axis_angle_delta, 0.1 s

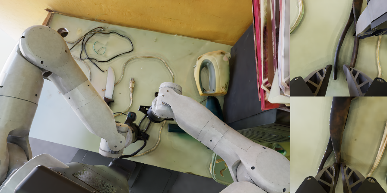R 288 -42 16, -17 14 -98, 15 -97 -17, 7. L 219 -9 18, 28 -18 -94, 15 -96 23, 23. Camera 174 -69 842, 24 11 -97, 42 -91 0

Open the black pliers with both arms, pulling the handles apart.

right position: 0.0 0.0 0.0; rotation: 0.14 -0.11 -0.98 0.1; gripper: 0.0
left position: 0.0 0.0 0.0; gripper: 1.9
